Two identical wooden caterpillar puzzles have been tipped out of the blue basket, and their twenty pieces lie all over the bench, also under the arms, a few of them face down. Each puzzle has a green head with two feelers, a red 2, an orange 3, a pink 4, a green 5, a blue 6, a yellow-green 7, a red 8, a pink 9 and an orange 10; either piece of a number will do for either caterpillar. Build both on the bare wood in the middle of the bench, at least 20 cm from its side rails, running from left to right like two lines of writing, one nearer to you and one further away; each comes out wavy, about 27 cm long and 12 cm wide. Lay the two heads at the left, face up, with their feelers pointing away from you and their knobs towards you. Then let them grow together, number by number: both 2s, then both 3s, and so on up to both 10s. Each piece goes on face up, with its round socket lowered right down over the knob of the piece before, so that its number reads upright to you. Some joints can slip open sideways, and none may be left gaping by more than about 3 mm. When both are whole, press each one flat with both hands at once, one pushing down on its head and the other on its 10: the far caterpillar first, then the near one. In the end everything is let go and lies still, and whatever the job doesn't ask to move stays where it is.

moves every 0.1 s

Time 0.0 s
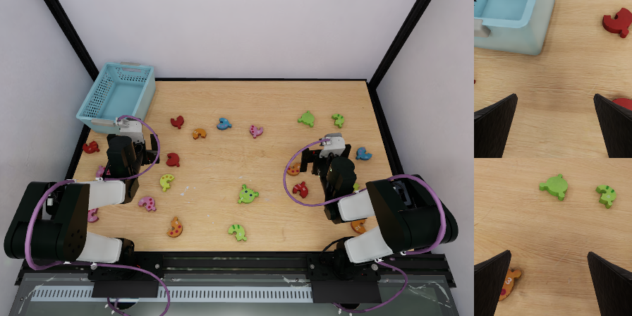C559 R565691371495520598599490507089 L417692375487538592599513509089

R498501503498496499500 L504501496497500500495
R495501507496492499500 L507503492494500500495
R494497517494487499492 L518500486490501501493
R493489528495482498492 L529493482489502501500
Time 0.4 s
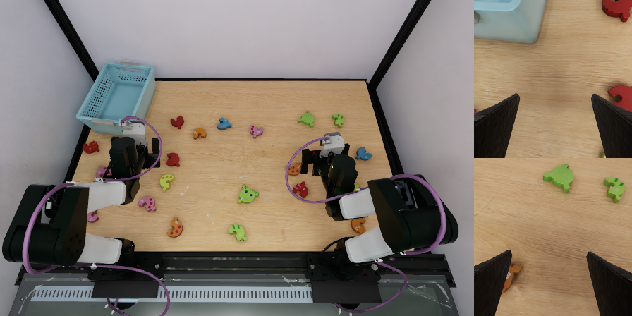C559 R565693373490527596599491513084 L420695371488545588599514506083

R492483536496479499491 L538488482488503500493
R491485535496478498500 L540486483488503500495
R490493530494478498500 L535491482487501500500
R491502527492479498495 L535495480485501501495
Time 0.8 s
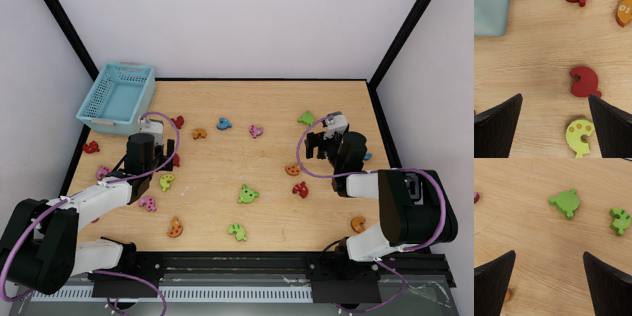C559 R565688384475529592595491528078 L434692367495555583599515495077

R492504526491480498495 L535495479485501501495
R494502528492480498500 L538492481487502501500
R494500520495484499500 L525493487491500500500
R495501519495485499500 L525496486490500501500
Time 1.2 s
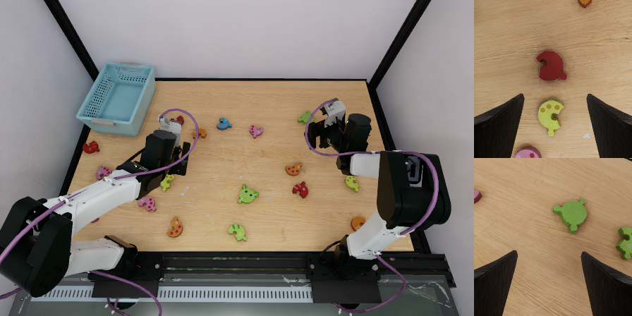C559 R564690392463536585590492543074 L446690361500565576598515487073

R496504519494485499500 L527499485488500501500
R497503527494484499500 L538498484487503501500
R499500522496487499500 L530496489491502500500
R498502517496488499500 L528498487490501500500
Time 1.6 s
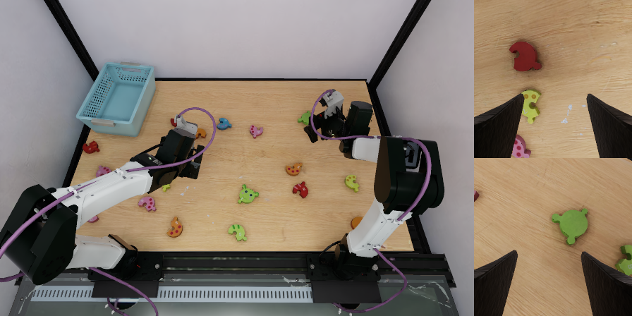C559 R565691400454541579585494553074 L456691357504573568597514480073

R497503514496488500500 L529500485489502500500
R498503520496487500500 L540500483487504500500
R499501518497489500500 L535499486490504499500
R499502515497490500500 L535500485489504499500
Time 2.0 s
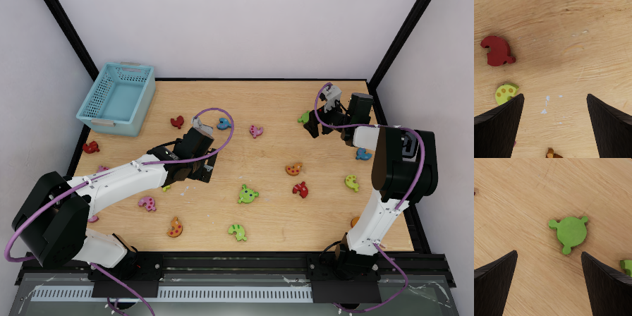C559 R565693405448544573581496559074 L465692354506579560596512474073

R498502513497490500500 L535502483488504500500
R498502516497489500500 L543502482486505500500
R499504518497489500500 L547503481486506500500
R499505517497489500500 L545505479485505500500
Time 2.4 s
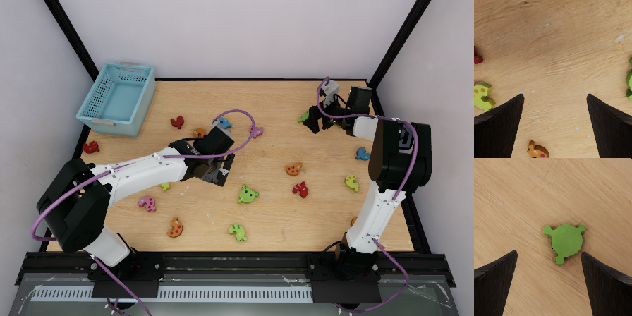C559 R565695411443547567575497566074 L479694349510587549593509466073

R498505512497491501500 L535503482488504501500
R498504510497491501500 L533505482488504501500
R498503510497491501500 L533507482487504502500
R499500513498491501500 L535507483488504501500
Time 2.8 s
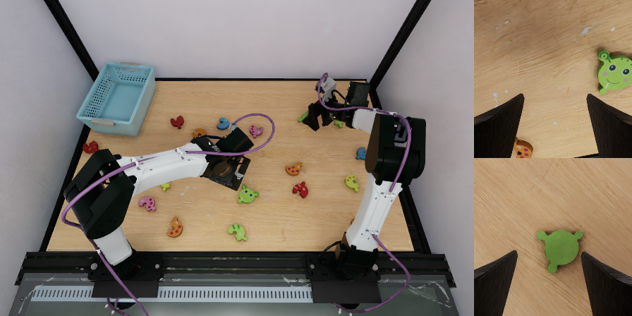C559 R565698414440550562572499570074 L488696346511591540592507460073

R499500513498491501500 L534507483488504501500
R499500509498492501500 L528504483490503501500
R499500507498492502500 L525501485491503501500
R499499506499494502500 L522500488493502501500
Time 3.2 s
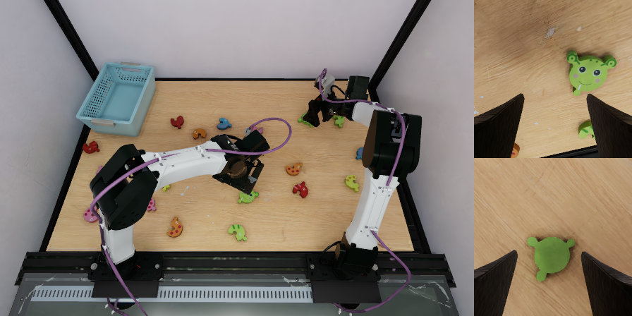C559 R565699419437551558568499574074 L498699343512595530589503455073

R499497506500494502500 L519500488493502501500
R499496504500496502500 L513499491495501501500
R498495503501496502500 L511499491495501501500
R498494502501497502500 L510498492496500500500
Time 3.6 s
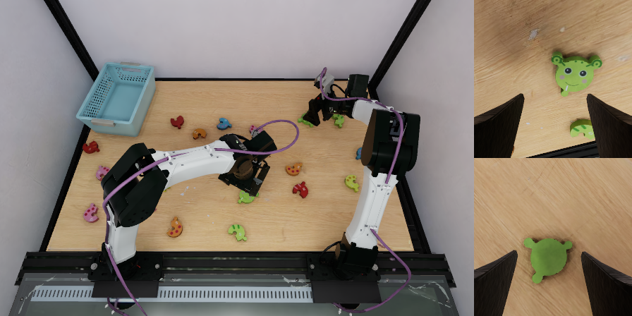C559 R565700420436552557566500575074 L502700341512596526588502453073

R498494501501497502500 L510497493497500500500
R498494502501497502500 L511498493497501500500
R498494502501497502500 L511498493497501500500
R499495502501497502500 L510498494
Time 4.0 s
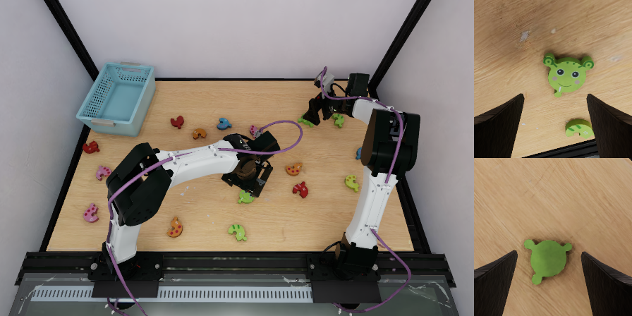C559 R565698421435551556565500576074 L504701340512596524588500452073

R499497500 L509498494
L509497495497500501500
L508497495
L507497496
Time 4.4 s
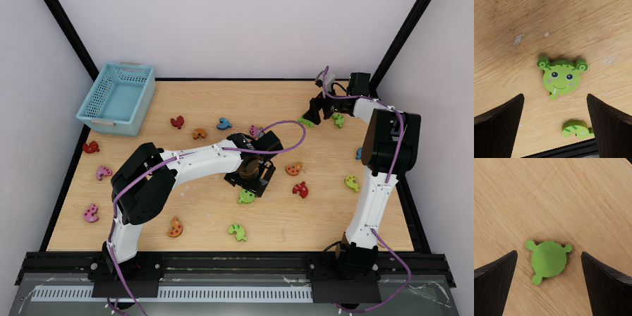C559 R565698420433550555564500577074 L506701340512597522588500452073

L503497495
L503496495
L504496495
L504496496
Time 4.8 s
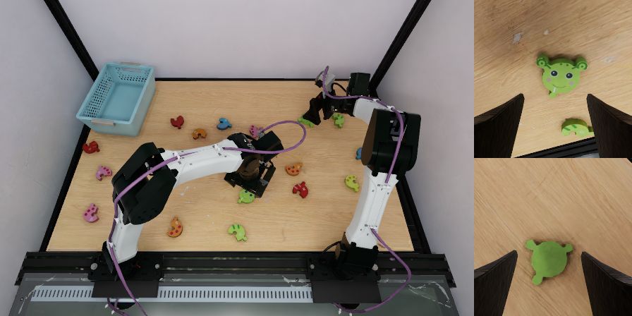C559 R565698420433550555564501577074 L506701340512597522588500452073

L504497496
L501499497
hold
hold
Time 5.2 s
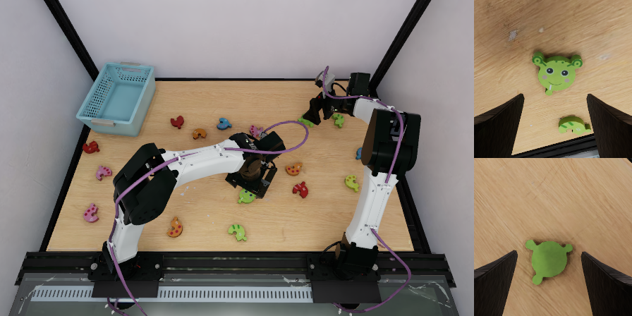C559 R565698420433550555564501577074 L507700339512597521588500452073

hold
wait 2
R502508501 L503508502502503498500
R503515501502500500500 L506515503502504497500
R503516501 L506517503502505497500
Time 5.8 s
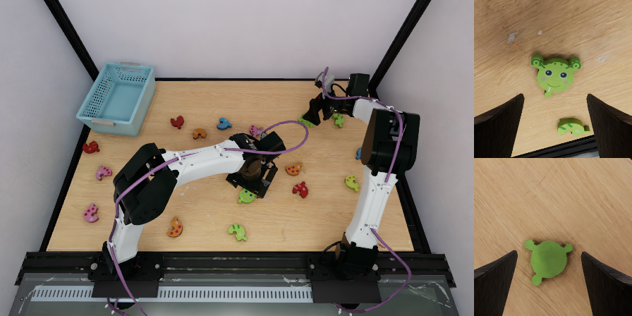C559 R565700421433550555564500577074 L508701339513597521588499452073

R502517500 L503521501501504499500
R502517497 L500521500501504500500
R501516496 L499518500501503500500
R501518495 L499516499501503500500
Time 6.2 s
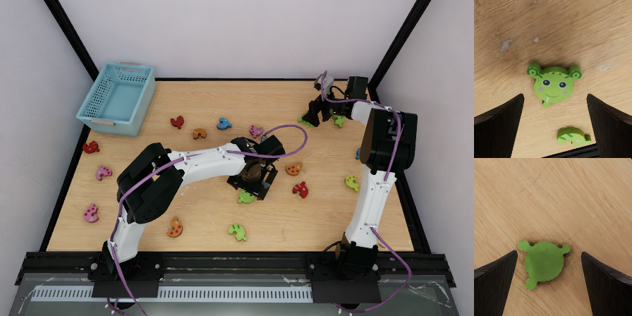C559 R565702422433549556564499577074 L508705339513597521587498452073

R501518495 L499515499501503500500
R501516494 L499514499
R501515494498500500500 L498515498
R501515494 L497515498
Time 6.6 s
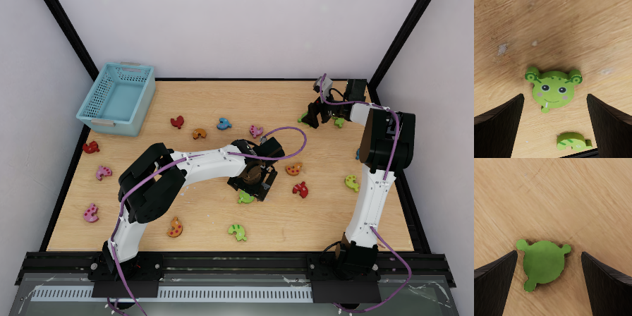C559 R565705422433549556564499577074 L508707339514597521587498451073

R501515494 L497514498
R501515493 L496512498500503501500
R501512494 L497510498
R501510494 L497509498
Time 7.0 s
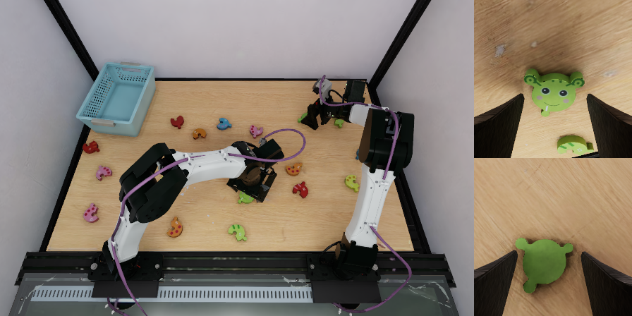C559 R565707422433550556564499577074 L508709339513597521587498451073

R501509494 L497507499
R501509494 L497507499
R501509494 L497507499
R501508494 L497507499
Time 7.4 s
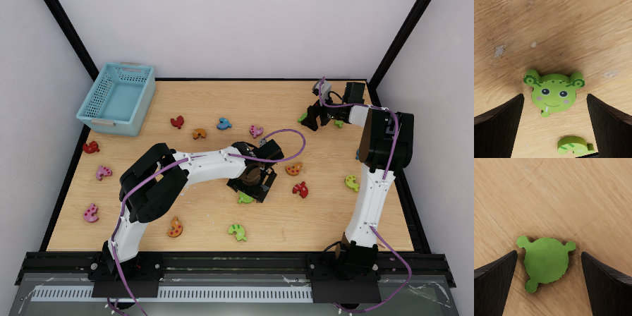C559 R565708421433550555564500577074 L508710339513597521587499451073

R501504497 L497506499
L499504500
hold
hold
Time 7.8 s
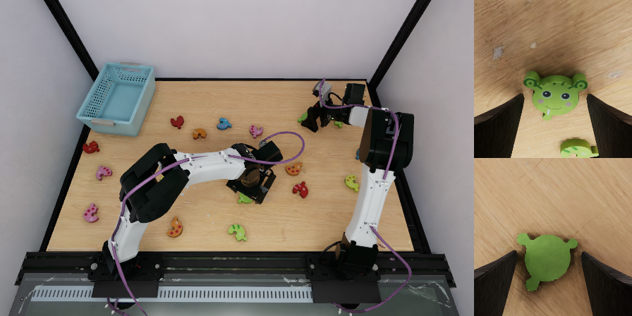C559 R565709420433550555564500577074 L507711339514597521586499449073

hold
hold
hold
L499500499500499501463
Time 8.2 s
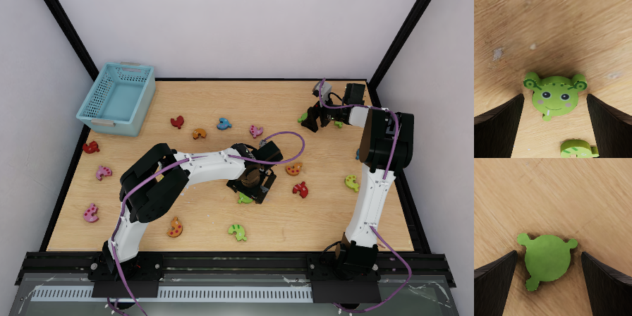C559 R565709420433550555564500577074 L508711339514597521586499449073

L499500499500499501463
L499500499500499501474
L499500499500499501487
L499499499500499501487
L499499499500499501487
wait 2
L499491499500500499490
L500483500501500498490
L502465501503500495490
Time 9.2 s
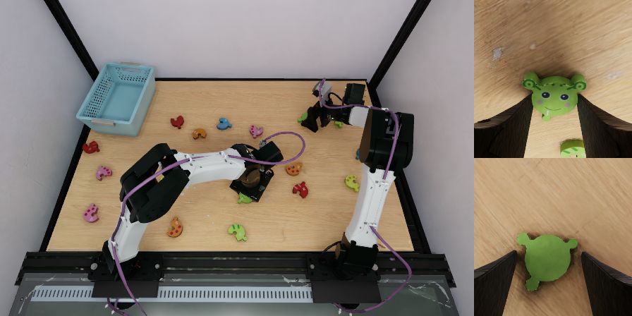C559 R565709420433550555564500577074 L508711339514597521586499449049

L505447503505500492490
L507440506506499490490
L509438510507498488490
L502448518506494490490
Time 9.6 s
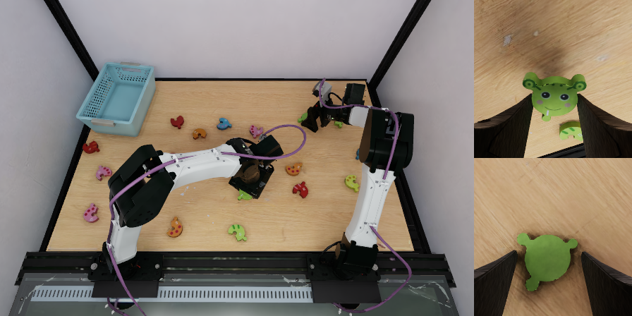C559 R565709420433550555564500577074 L508701339517596524586497449049

L491461523504489494490
L479468532502484496490
L471468540502480497490
L473467540503481496490
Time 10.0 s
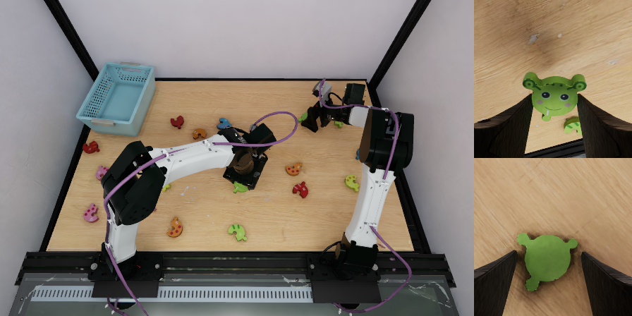C559 R565709420433550555564500577074 L503697343515596524590497457049

L474468540504481496490
L474470539504481496490
L475472538504482496490
L472477542503480497490
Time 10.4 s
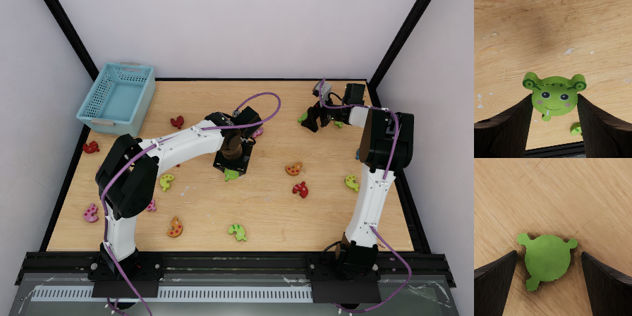C559 R565709420433550555564500577074 L494694354509596526597497476049

L470483543503480498490
L472488540502481499490
L471498539501481500490
L469506538499480501490
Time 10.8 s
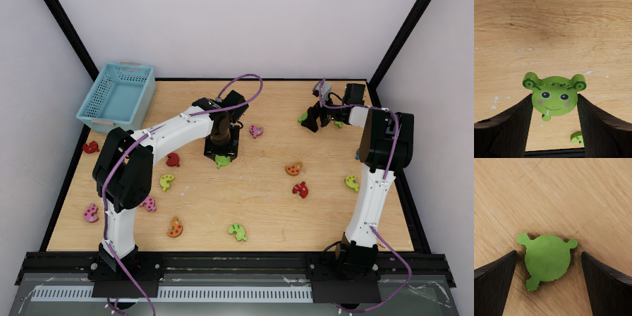C559 R565709420433550555564500577074 L486692364505596527600497493049

L474505533500483501490
L473505535501483500490
L474504536501483500490
L474507537501483500490
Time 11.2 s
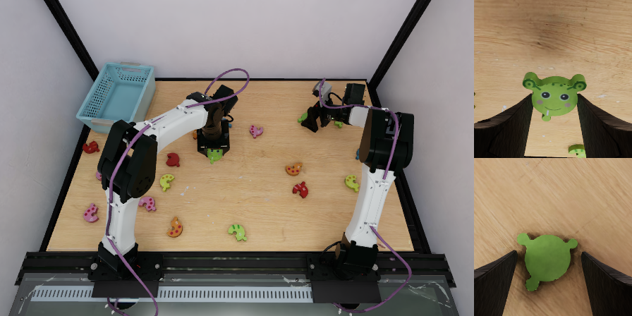C559 R565709420433550555564500577074 L479697372499597524600499508049

L473510537501483500490
L477511534503485500490
L483509533505488498490
L490501529506491498490
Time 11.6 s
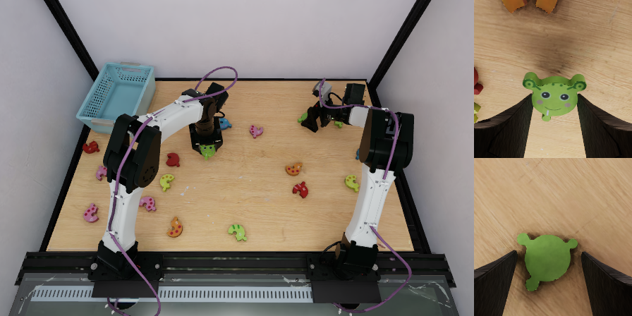C559 R565709420433550555564500577074 L472704378494598521598501521049

L493502525506493498490
L494504521506494498490
L493505518505495498490
L492507516505496499490
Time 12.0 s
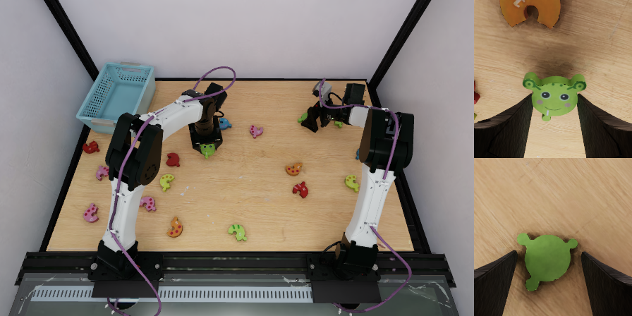C559 R565709420433550555564500577074 L472706381494597522597500523049

L491509513504496499490
L492509511503496499490
L492509510503497500490
L492508510503497499490
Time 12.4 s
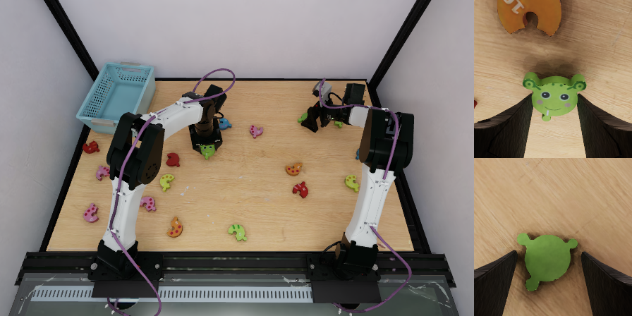C559 R565709420433550555564500577074 L472708381494597523597500524049

L492508510503497499490
L492508509503497500490
L492506509502497500490
L492505509502497500490
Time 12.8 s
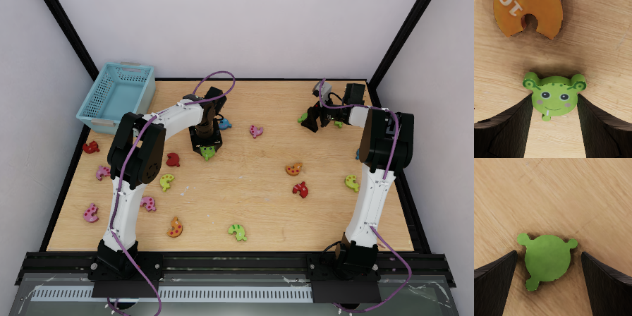C559 R565709420433550555564500577074 L472710381494597523597500524049

L492503508502497500490
L492501509503497500490
L492500509503497499490
L492499509503497499490
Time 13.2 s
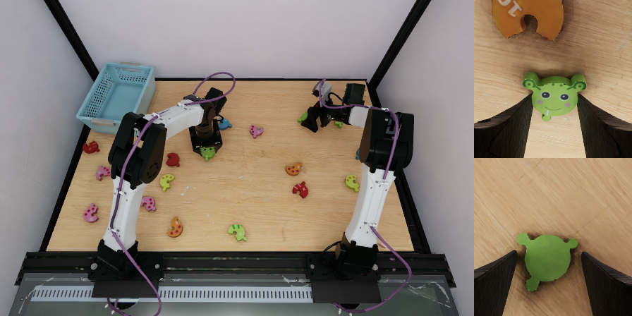C559 R565709420433550555564500577074 L472711381494597522597500524049

L492500508503497500490
L493499508502497500490
L494499506
L495499503
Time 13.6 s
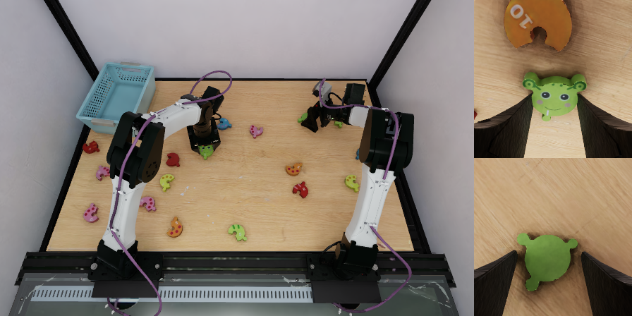C559 R565709420433550555564500577074 L470711383494597524596500526049

hold
L502499499
L503499499
L502499499
L502499499
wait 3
R500500500499500500462 L501497500501500499527
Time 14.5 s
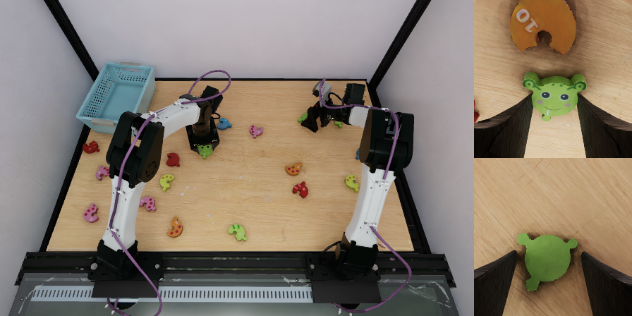C559 R565709420433550555564500577068 L469711383493597524596500527050

R500501500499500500462 L501495501501500499527
R500501500499501500474 L501494500501500499523
R500500500500501500488 L501493500
R500493501500501500488 L502478501503500498500
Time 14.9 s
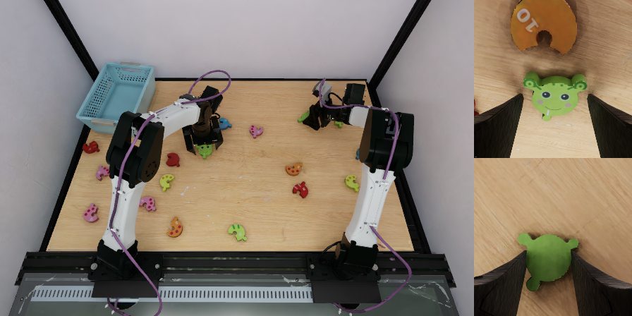C559 R565709420433550555563500577049 L469711383493597524596500527075

R501486501502501500488 L502463502505500497500
R501484501 L503459503506501497500
R501466503504500499490 L504447506509501495500
R501447505507501499490 L507440509511501494500
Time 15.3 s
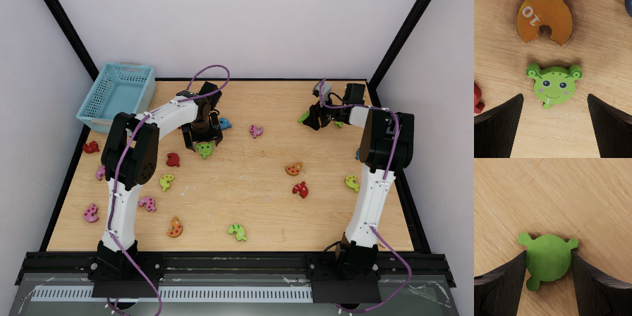C559 R565708419433551554564501577049 L469705384495596528596497527075

R501439506509501499490 L512448508512502492500
R502432511512501499490 L518458507513503489500
R498446506507502500490 L524462500515505485500
R494464500499504502490 L531465491516506482500
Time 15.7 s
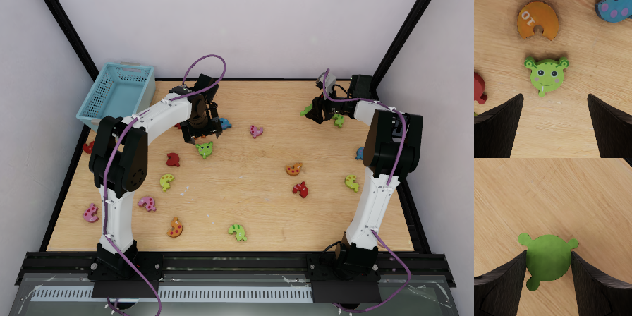C559 R566698419434549557564498577049 L471696385500593536596490526075

R488474493492507504490 L537461483518508478495
R484475488487509506490 L543453483521509475495
R480468485485510507490 L543449483523510473493
R476463483484510508490 L543449484523510473500
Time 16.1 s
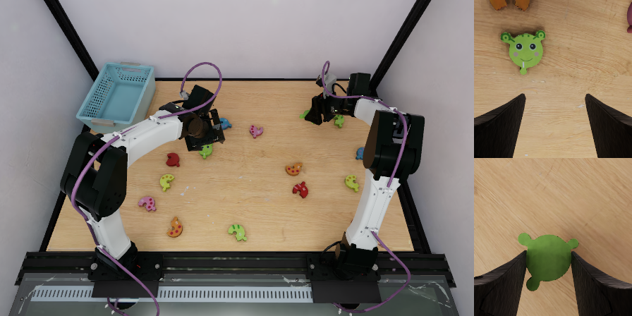C559 R564697414437556553571514569049 L478689375518585549594470517069

R475462482484510508490 L542452483522510473500
R476463483483511508490 L542454482522510473500
R477465483483511508490 L542456480521510473500
R477464484483511508490 L542455480521510474500
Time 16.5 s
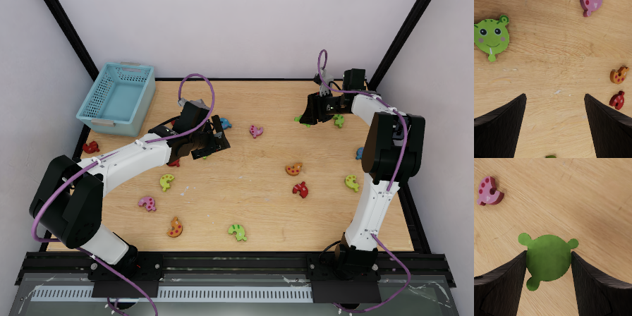C559 R558694407438563547575531558049 L484683368534573559589454506068

R476464483484511508490 L541454481521510474500
R476463483483511509490 L539455481521509475500
R476464483483511509490 L535458482519508477500
R476465483483511509490 L532459483518508478500
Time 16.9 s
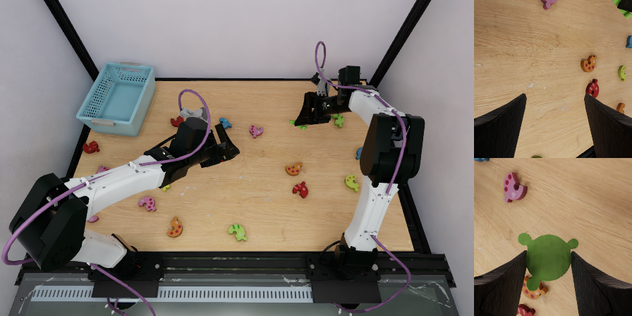C559 R552690399438569537578550538049 L493677359551556566578438492068

R475467482483511509490 L529459486517507480500
R474468481482511509490 L526460487516507481500
R474468482482511509490 L523462489514506483500
R474468482482511509490 L520464490513505485500
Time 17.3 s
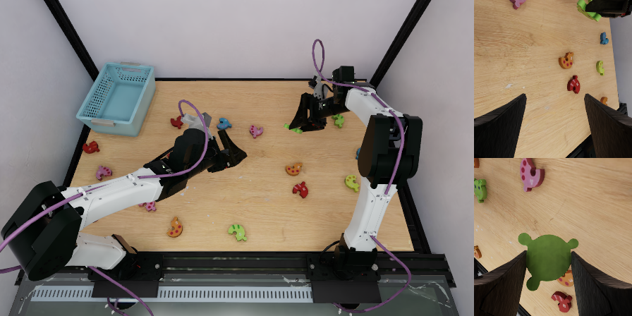C559 R547688391436572527577562516049 L498672355560543567570431482068

R474468481482511510490 L518467491512505486500
R473468481482511510490 L516470491511505488500
R472469480481510510490 L515472492510505489500
R471470479481510511490 L513472492510504489500
